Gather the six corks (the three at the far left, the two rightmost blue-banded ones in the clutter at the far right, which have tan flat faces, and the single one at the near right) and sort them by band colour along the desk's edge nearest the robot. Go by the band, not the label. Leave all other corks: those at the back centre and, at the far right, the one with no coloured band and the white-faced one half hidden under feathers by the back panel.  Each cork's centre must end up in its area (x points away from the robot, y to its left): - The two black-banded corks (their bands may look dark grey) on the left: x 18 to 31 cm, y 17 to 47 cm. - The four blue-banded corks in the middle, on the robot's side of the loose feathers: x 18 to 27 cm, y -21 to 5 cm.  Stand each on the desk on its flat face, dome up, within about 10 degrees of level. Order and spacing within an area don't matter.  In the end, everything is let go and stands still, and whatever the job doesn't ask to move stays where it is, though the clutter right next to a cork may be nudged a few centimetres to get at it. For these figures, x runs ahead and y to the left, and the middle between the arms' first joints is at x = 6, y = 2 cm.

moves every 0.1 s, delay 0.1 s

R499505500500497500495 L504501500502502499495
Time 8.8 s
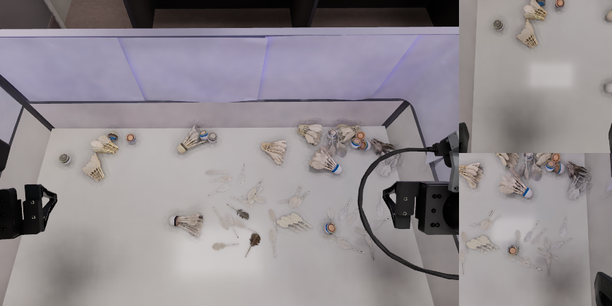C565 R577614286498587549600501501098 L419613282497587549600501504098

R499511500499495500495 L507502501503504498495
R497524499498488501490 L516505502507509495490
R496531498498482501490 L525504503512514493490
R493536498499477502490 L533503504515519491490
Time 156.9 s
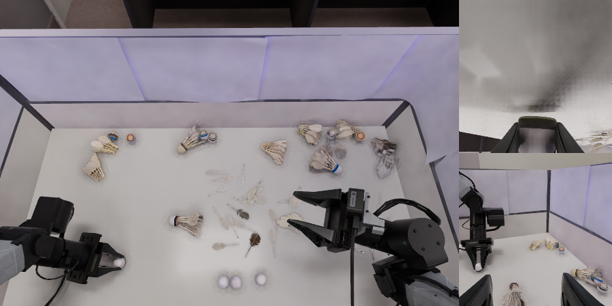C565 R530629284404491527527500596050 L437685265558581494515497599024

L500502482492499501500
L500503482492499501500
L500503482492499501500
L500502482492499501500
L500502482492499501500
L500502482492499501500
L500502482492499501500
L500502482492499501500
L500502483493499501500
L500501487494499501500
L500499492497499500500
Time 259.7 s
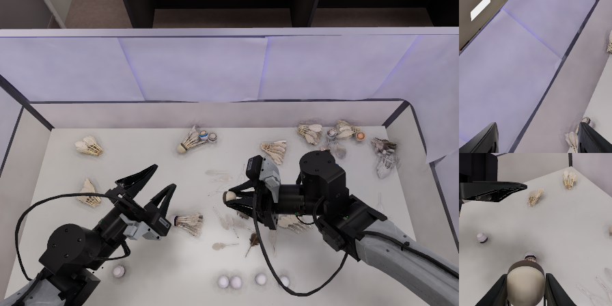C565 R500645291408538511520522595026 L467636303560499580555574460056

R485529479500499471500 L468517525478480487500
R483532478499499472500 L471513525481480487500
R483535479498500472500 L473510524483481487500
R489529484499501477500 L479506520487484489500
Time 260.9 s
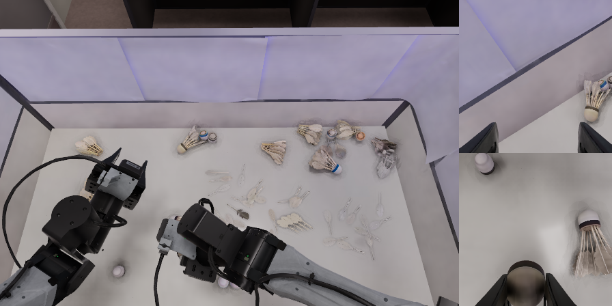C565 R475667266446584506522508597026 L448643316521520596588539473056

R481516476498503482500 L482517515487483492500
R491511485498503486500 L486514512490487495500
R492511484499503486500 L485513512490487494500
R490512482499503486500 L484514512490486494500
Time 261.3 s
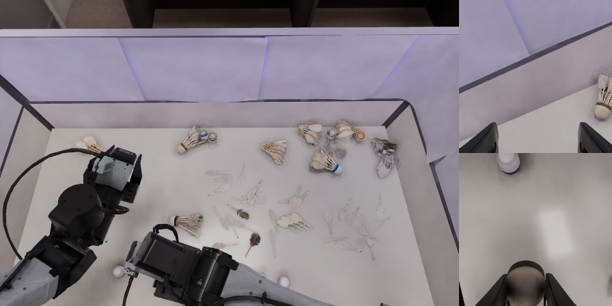C565 R467672257457590504522506597026 L445645319511527596593532481056

R483512480499502486500 L483514514489484493500
R481520478499502486500 L480516515488481492500
R484526480498502486500 L478518515487478491500
R492529491498502488500 L476520515486476490500
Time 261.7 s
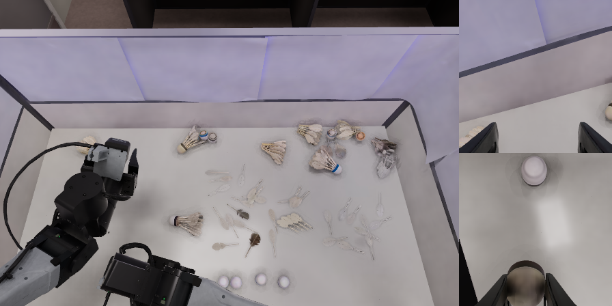C565 R456677251464593505523503597026 L440647323499534594597523493056

R498529500499503491500 L475522514486474490500
R503522504499502493500 L473523513486473490500
R500514505500502496500 L473523511486473490500
R498506506 L473524510486472491500
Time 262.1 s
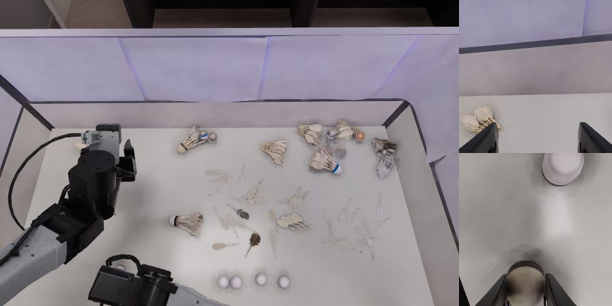C565 R453687249470595504523503597026 L435650328482544588598512514056

R500503505 L474524508486472491500
R502501505 L474525506487471492500
R503500504 L474526504487471492500
R503499504 L474525502487471493500
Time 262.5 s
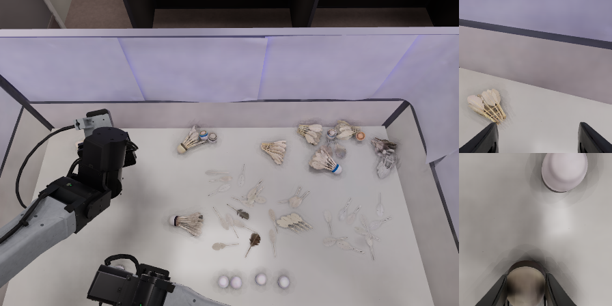C565 R453688250470595505524503597026 L430653333468554577593503537056

R503499504 L474524500487471494500
R503499504 L474523498488470494500
R503499504 L474523497488470495500
R503499504 L475525495488470496500
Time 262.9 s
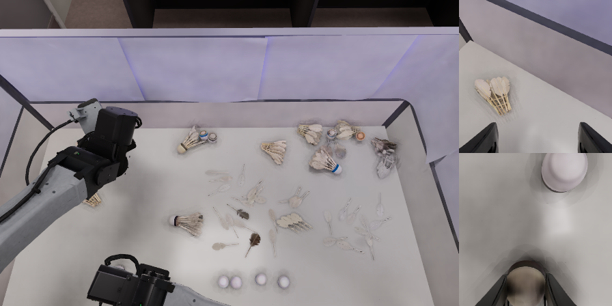C565 R452688250470595505524503597026 L426656337456564563580497559056

R504499503 L475526493487470497500
R504500502 L476527491487470497500
R504500502 L476527489487470498500
R503500502 L476527486488475500500
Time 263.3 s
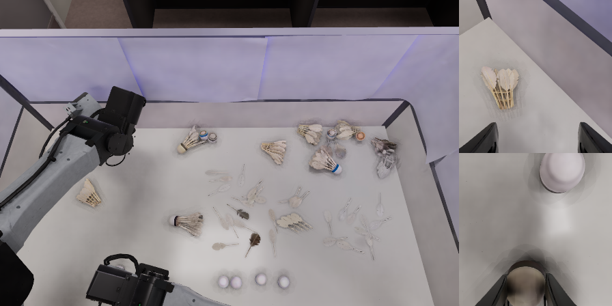C565 R453687250471596505524502597026 L423660341448571547562494579056

R502500502 L478526484489481502500
R502500502 L481523482490486503500
R502500502 L484519487491489503500
R502500502 L487515490493492503500
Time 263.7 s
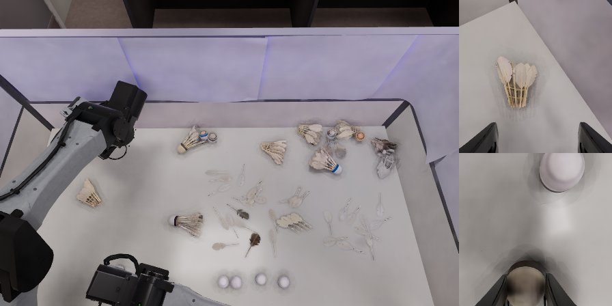C565 R453687250471596505524502597026 L419665340443574535548495588056

R502500502 L488515492493494503500
R502500502 L488517491493496504500
R502500502 L489519492493497504500
R501500502 L490518492493497504500
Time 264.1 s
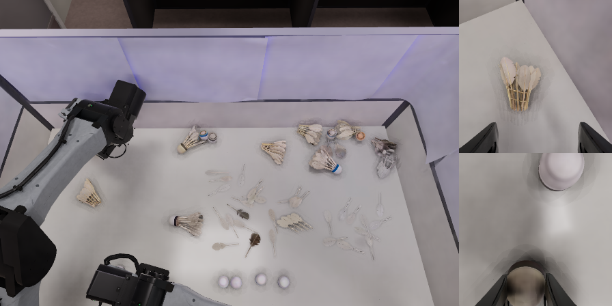C565 R453687250472596505524502597026 L418666340443575534546495589056

L491517491492497504500
L491517491492498504500
L492516491492498504500
L492513492493498504500
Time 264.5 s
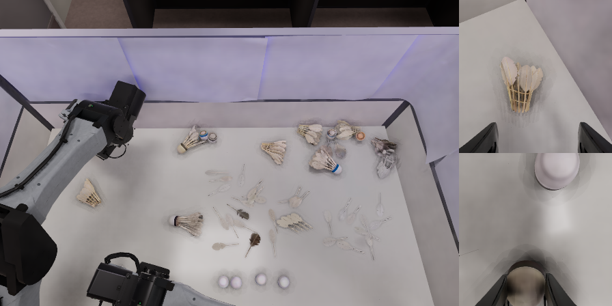C565 R453687250472596505524502597026 L417667340442575533545496589056

L492513492493498504500
L493513492493498504500
L493512492494498504500
L493512492494498504500
L493511492494498504500
L493512492493498504500
L493512492493499504500
L493512492493499504500
L493511492494499504500
L493511492493499504500
L492511491493499504500
L492512491493499504500
L492512491493499504500
L492512491493499504500
L492512491493498504500
L492512491493498504500
L493511492493499504500
L494509493494499503500
L494508493495499503500
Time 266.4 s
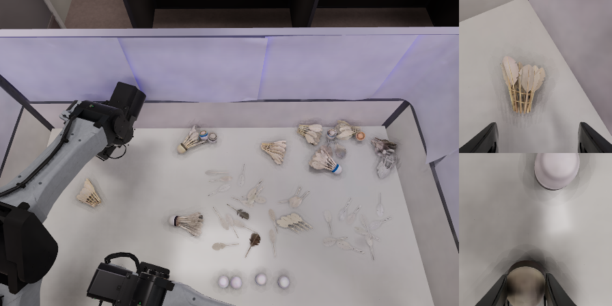C565 R453687250472596505524502597026 L417668340442575532545497589056

L494508493495499503500
L495508493495499503500
L495508493495499503500
L495508493495499503500
L495508493495499503500
L495508493495499503500
L495508494495499503500
L495506495496499503500
L496502497498499502500
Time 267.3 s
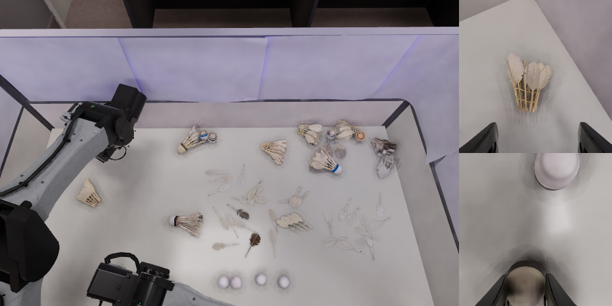C565 R453687250472596505524502597026 L416671338441575528545501590056

L497498499
L498496500
L498496500
L498496500
L498496500
L498496501
L498496501
L498496501
